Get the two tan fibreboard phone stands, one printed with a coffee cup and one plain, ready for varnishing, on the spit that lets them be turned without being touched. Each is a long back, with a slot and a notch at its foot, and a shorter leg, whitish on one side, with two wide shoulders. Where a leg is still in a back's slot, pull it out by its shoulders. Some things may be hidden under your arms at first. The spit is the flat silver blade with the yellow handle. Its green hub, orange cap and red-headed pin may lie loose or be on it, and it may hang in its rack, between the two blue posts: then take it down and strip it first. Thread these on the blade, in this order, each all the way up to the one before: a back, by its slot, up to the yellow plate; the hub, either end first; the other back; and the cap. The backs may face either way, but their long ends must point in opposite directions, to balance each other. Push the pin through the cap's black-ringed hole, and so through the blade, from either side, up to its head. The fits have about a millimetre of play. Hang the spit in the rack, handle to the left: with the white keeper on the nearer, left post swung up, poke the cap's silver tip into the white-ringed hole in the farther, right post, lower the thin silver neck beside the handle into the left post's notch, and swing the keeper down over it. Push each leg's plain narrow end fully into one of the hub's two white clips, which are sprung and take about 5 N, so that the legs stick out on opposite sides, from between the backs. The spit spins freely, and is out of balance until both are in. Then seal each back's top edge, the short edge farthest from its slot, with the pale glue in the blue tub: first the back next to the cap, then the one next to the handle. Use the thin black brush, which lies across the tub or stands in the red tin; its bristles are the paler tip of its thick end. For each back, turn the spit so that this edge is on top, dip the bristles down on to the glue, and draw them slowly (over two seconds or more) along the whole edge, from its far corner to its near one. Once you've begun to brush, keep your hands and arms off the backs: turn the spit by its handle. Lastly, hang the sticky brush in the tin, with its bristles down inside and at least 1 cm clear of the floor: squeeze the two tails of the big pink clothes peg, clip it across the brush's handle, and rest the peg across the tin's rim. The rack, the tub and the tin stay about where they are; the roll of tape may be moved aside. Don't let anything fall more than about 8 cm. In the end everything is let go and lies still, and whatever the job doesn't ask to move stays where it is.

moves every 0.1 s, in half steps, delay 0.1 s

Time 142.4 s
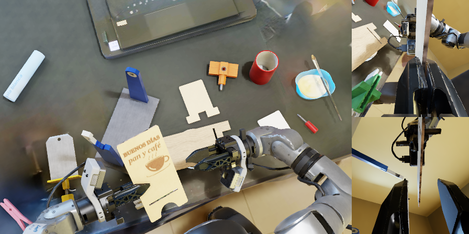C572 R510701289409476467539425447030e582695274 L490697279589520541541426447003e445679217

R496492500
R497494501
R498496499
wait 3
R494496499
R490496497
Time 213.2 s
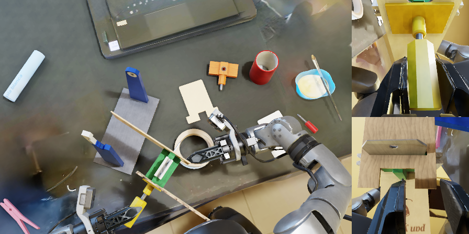C572 R510713293404500471495598517035e579693279 L486710269591497541505402482026e450692214

R538516537506514479500
R526518542510522471500
R517516547512526468500
R514516552515526465500
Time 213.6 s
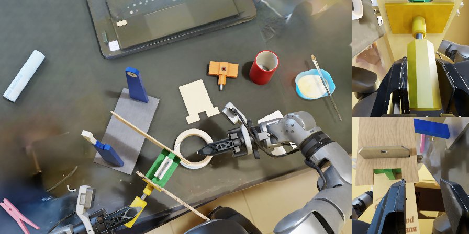C572 R516717300403517482513597522035e583690279 L486710269591497541505402482026e450692214

R515516555515526465500
R518518558516526463500e502508492
R520520559516528463500e496514489
R521520560518528464500
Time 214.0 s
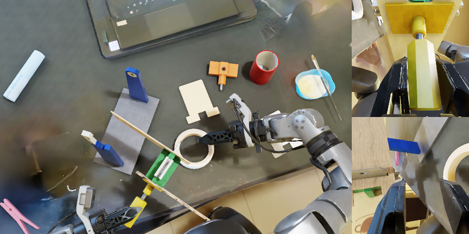C572 R517720307407536496533590526035e584689278 L486710269591497541505402482026e450692214

R526524560517528462500
R522522558515528465500
R522522558515530465500e484520496
R521518557517530466500e479526496
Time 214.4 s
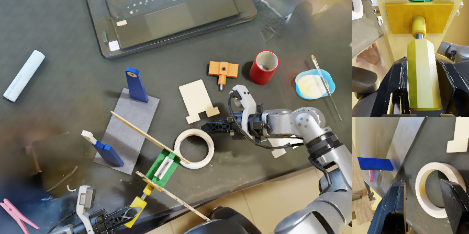C572 R521726318419557516559576527035e583692277 L486710269591497541505402482026e450692214

R523516556516528463500
R530516555518528460500
R527512554517528462500
R521510551516528463505e466522505
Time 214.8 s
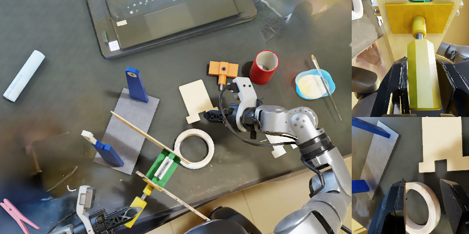C572 R524728326437570534577559522035e579695277 L486710269591497541505402482026e450692214

R520510550515528461505e457524510
R525512548515528461500
R532512552517528457500
R527514549516530459500
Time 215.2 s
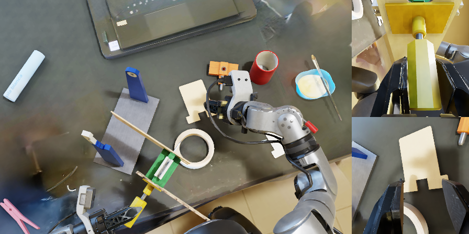C572 R527730334459578548591540513040e572699279 L486710269591497541505402482026e450692214

R524516546515530461500
R521514530510520471500
R521512529511518474500
R520510528511518474500
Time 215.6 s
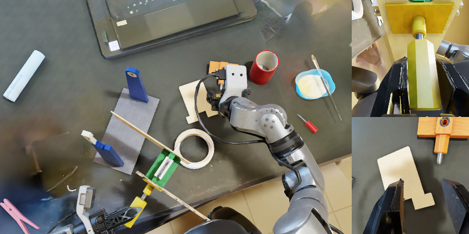C572 R529732339479580557597524503040e567700281 L486710269591497541505402482026e450692214

R517508529511518474500
R518506527510516476500
R518504522509514478500
R516502521511514479500
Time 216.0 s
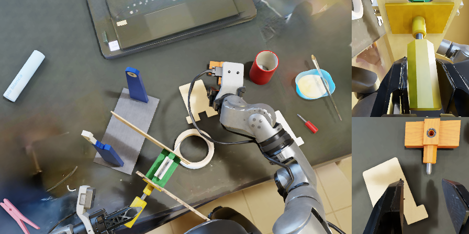C572 R531734343493579561599513495040e564700282 L486710269591497541505402482026e450692214

R513500520511512479500
R511498519510510480500
R512498517509510482500
R509496513506506487500
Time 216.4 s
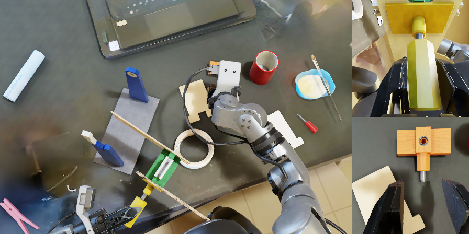C572 R532735345505576564599504488040e561700283 L486710269591497541505402482026e450692214

R506496510506502492500
R504494506505500494500
R504494506504500496500
R502494505504500496500
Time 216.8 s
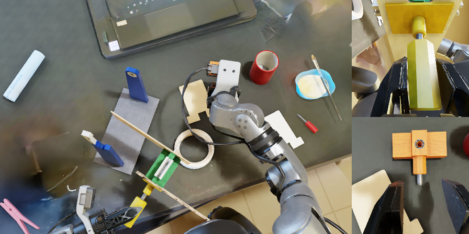C572 R533735346508576565599502486040e560700283 L486710269591497541505402482026e450692214

R502494505
R502494505504500496500
R502494505504498496500
R502494505503498495500
R502494505
R503494504
R502494505
R502494505
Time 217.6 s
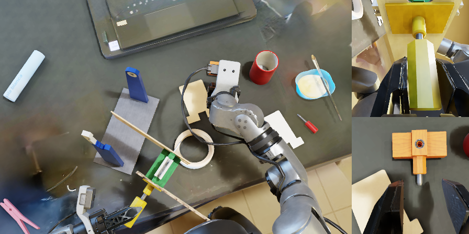C572 R533735346508576565599501486040e560700283 L486710269591497541505402482026e450692214

R502494505
R502494505
R502494505
R502494505
R502494505
R502494505
R502496505
R501498503
hold
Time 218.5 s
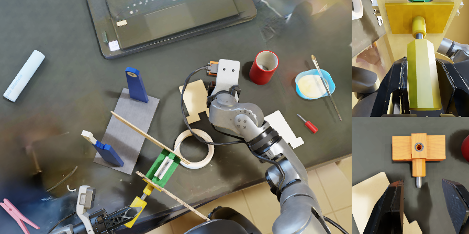C572 R533734347509575566599500487040e560700283 L486710269591497541505402482026e450692214

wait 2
R500506504507500499500
R500514509512500499500
R502528519521500499500
R504542524526500497500
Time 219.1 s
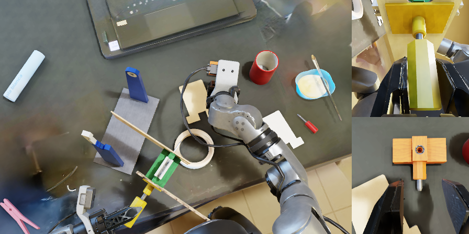C572 R533735348509571569599500487040e559700283 L486710269591497541505402482026e450692214

R504540529520500496500
R506530528511500496500
R507518521
R503512513
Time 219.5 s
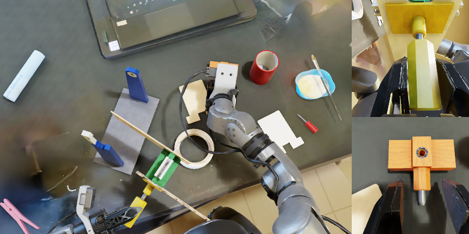C572 R534742353510564576599500487040e557701282 L486710269591497541505402482026e450692214

R500508504
R497504501
R497500501502500501460
R496500500502498501460
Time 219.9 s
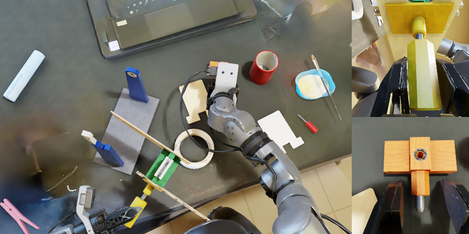C572 R534743353510565576599499487033e557701283 L486710269591497541505402482026e450692214

R496500500502498501474
R497500501502500501483
R500500500500500500483
R500500500500500500483
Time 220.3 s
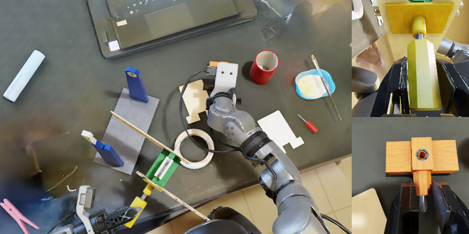C572 R534743353510564576599500487018e557701283 L486710269591497541505402482026e450692214

R498478499
R498454499
R498438499
R499436497
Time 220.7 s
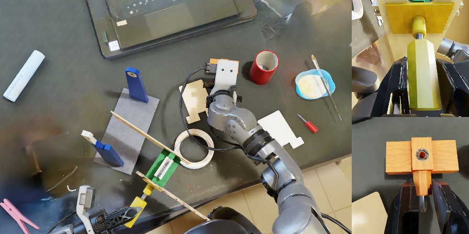C572 R534736354510563577599499488018e558700283 L486710269591497541505402482026e450692214

R498460495
R497482496
R498496499
hold
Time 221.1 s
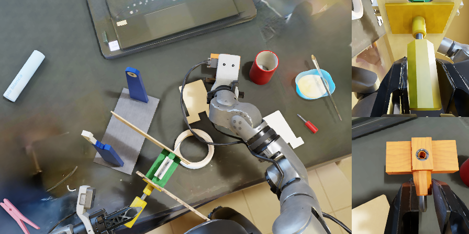C572 R534732353510564576599499488018e560699284 L486710269591497541505402482026e450692214

hold
R500498500502500501490
R500496500504498500490
R496492498512492495490
R496490496518486491490
R490486493527478487490
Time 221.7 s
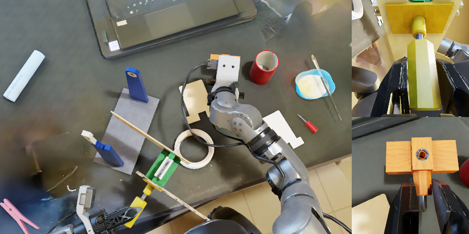C572 R534731353508560579600497492018e561700283 L486710269591497541505402482026e450692214

R487482491532472485490
R479478487535470484490
R478478487535468484490
R478476482535468484490
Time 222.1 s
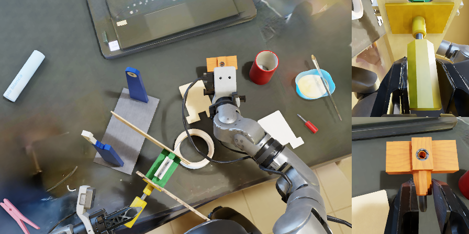C572 R531729351499545589599488508018e566701279 L486710269591497541505402482026e450692214

R480476481535468484490
R481476479535468484490
R483476480535468484490
R486474479535470484490
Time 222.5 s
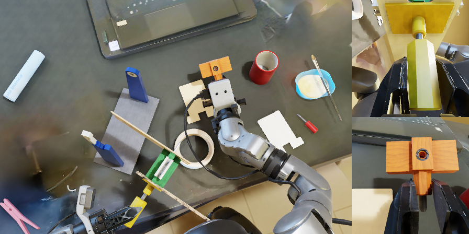C572 R529727348487531594595476521018e571701276 L486710269591497541505402482026e450692214

R486474479535470484490
R486474479535470484490
R487476480535470484490
R491478478535470484490
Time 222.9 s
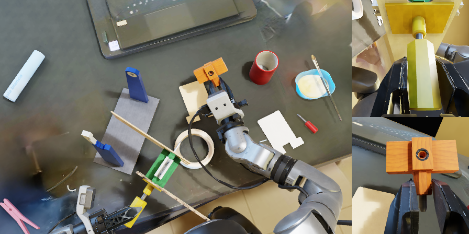C572 R527722344470512595586460532018e575700275 L486710269591497541505402482026e450692214

R491480478533470483490
R490480475533468483490
R488482474533468483490
R489484472533470483490
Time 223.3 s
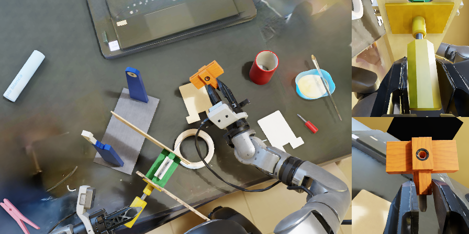C572 R525718342455499589576447537018e578698274 L486710269591497541505402482026e450692214

R490486470530470484490
R492486471531470482490
R493486474531470482490
R493486474533470483490
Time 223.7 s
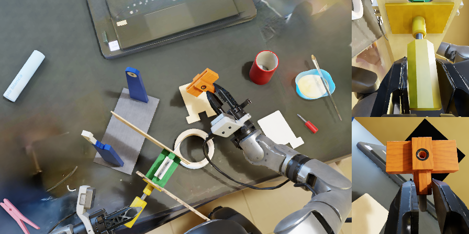C572 R522715337437487576561431538018e579696276 L486710269591497541505402482026e450692214

R495486475532470485490
R496486476530472484490
R496486476531472482490
R498488477531472482490
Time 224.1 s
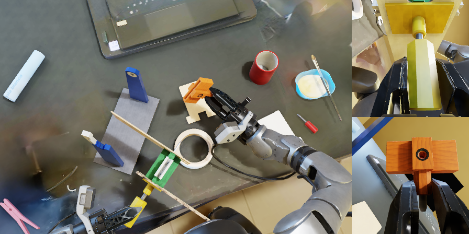C572 R520712333424480562549419534018e579694278 L486710269591497541505402482026e450692214

R498488477531472482490
R500490478530472481490
R502490479530472481490
R502490479529472483490
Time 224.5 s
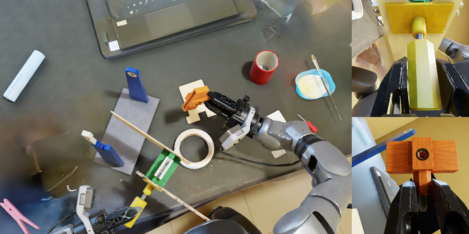C572 R518708328411478540532408523018e578690283 L486710269591497541505402482026e450692214

R502492479530472481490
R502492479528474480490
R501490480528474480490
R500488482529474483490
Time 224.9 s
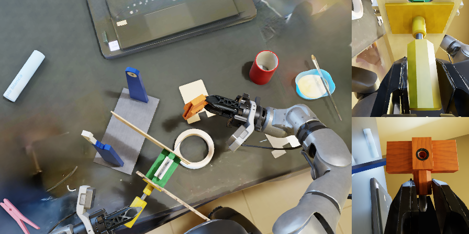C572 R517706325404482522520403511018e577686287 L486710269591497541505402482026e450692214

R498488481530472484490
R500492482529472483490
R502492483529474483490
R500494482526478484490
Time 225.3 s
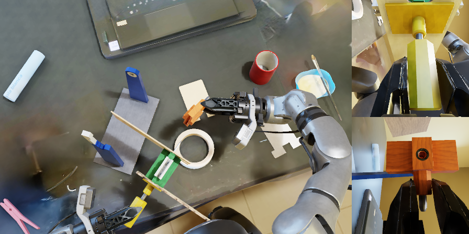C572 R515703320400491498509401493018e575681290 L486710269591497541505402482026e450692214

R498496481521484488490
R496496487513490493490
R495496493508496497490
R494498495
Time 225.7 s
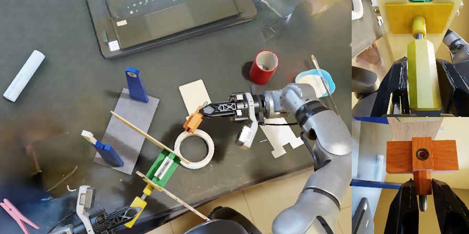C572 R515702317401498487504401485018e576679291 L486710269591497541505402482026e450692214

R495498493
R494494495501504503490
R496490500
R496490503
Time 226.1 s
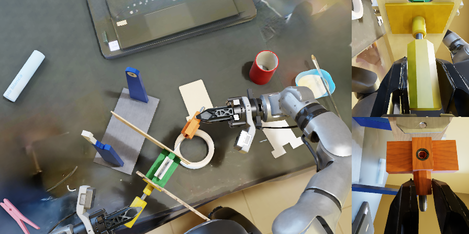C572 R513703314401499486503401484018e577679290 L486710269591497541505402482026e450692214

R500492504
R501492507
R502492510
R504494511
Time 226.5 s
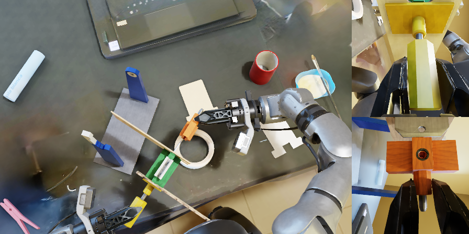C572 R513703313401499486503401484018e577679290 L486710269591497541505402482026e450692214

R504492511
R504492511
R504494511
R504494511
R504494511
R504492511
R504494511
R503494508
R503494508
R501494507
R501494507
R502496505
R502496505
R502496505
R501494507
R501494507
R501494507
R501494507
R502494505
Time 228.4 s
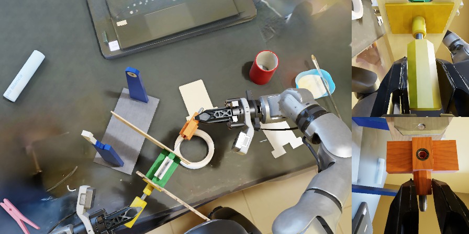C572 R513703314401499487504401484018e577679290 L486710269591497541505402482026e450692214

R502496505
R503498504
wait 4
R500502496
R496502491501500498490
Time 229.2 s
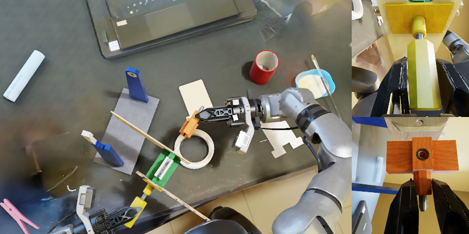C572 R513703314401498488504401484018e578679290 L486710269591497541505402482026e450692214

R493502487
R491500487
R494500490
R496498496
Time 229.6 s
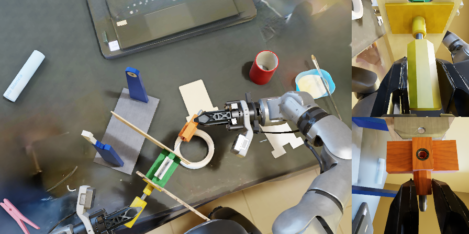C572 R512703312401499488503401484018e578679289 L486710269591497541505402482026e450692214

hold
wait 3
R497498501502500501490
hold
hold
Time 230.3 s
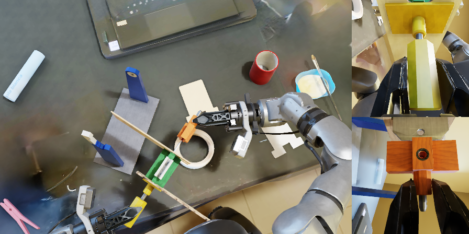C572 R512703312401499488503402483018e579679289 L486710269591497541505402482026e450692214

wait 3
R499500497503498499490
R496502494
R494502490
R494502490
R494502490
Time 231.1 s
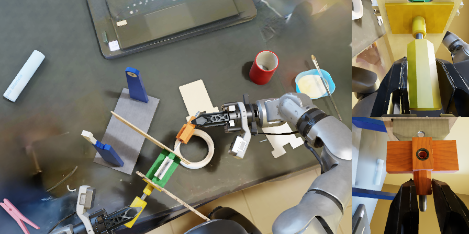C572 R511703311401499487503402481018e579679289 L486710269591497541505402482026e450692214

R496500491
R496500491
R494500490
R492500489
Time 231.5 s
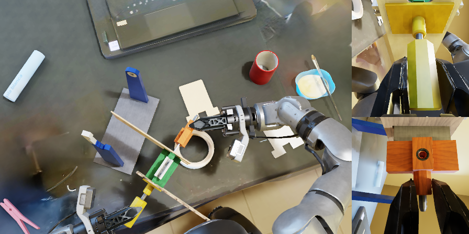C572 R510703309401499487503402481018e580680288 L486710269591497541505402482026e450692214

R492500489
R491502487
R489502481
R491502487
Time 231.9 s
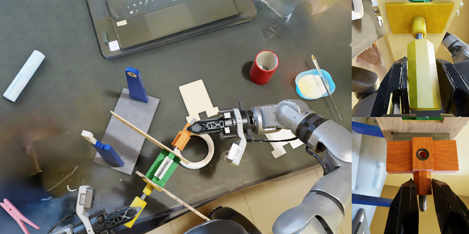C572 R508704308401499487503402481018e580680287 L486710269591497541505402482026e450692214

R493502487
R494502490
R494502490
R495500493
